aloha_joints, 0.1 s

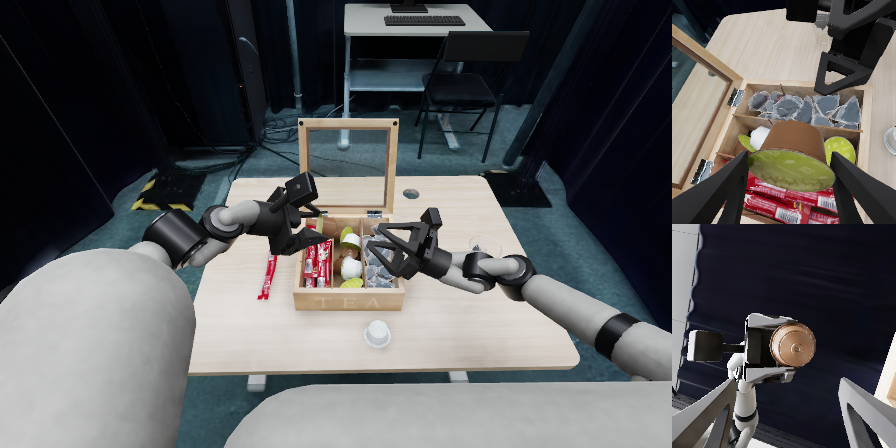R joints -9 39 -32 -89 93 37 -53, 478 -19 189, 30 91 27, 24 21 -95, 66. L joints 3 59 -10 -131 14 13 -45, 487 92 213, 34 -78 -52, -94 -24 -26, 52. Torso joints 584. Base. Camera 64 62 653, 70 0 -72, -1 -100 0
[0.053, 1.035, -0.177, -2.287, 0.251, 0.227, -0.786, 0.57, -0.156, 0.678, -0.557, -1.554, 1.626, 0.651, -0.925, 0.73, 0.584, 0.000, 0.000, 0.000]

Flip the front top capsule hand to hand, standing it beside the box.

[0.101, 1.044, -0.139, -2.300, 0.297, 0.208, -0.748, 0.51, -0.181, 0.619, -0.557, -1.517, 1.626, 0.661, -0.906, 0.74, 0.584, 0.000, 0.000, 0.001]
